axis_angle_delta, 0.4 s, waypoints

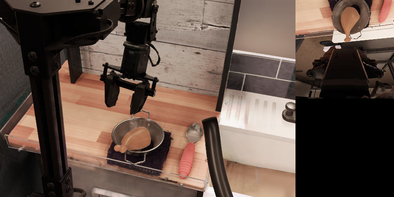R 229 5 132, -46 7 -89, -13 -99 -1, 36. Camera -211 -176 560, 71 23 -66, 30 -95 0

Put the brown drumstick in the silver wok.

position: -0.1 0.4 0.0; rotation: -0.49 -0.40 0.78 1.0; gripper: 3.6
